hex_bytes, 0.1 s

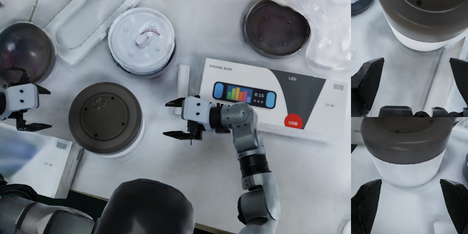R -15 860 182, -92 40 6, 9 6 99, 62. L -294 841 200, 63 77 6, 9 1 -100, 73. Camera 978, 0 98 21, 100 0 0

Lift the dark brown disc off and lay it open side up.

8057FF8388207EF7DD42A80A81D8177F38348001DA
